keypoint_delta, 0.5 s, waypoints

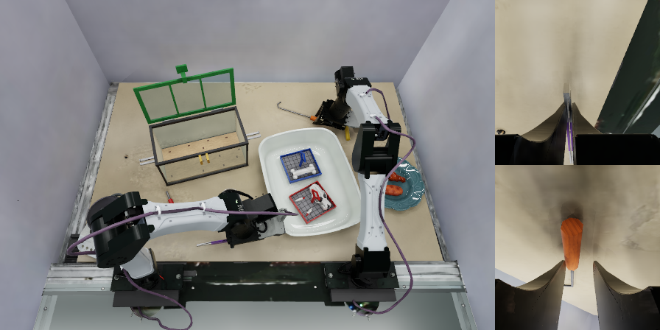R 263 952 700, -11 98 18, -33 14 -93, 31. L -31 927 251, 16 99 4, 17 1 -99, 6. Camera 976, 0 88 47, 100 0 0

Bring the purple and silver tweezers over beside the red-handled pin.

R512390416508481539546503529 L513438518487499489505500477
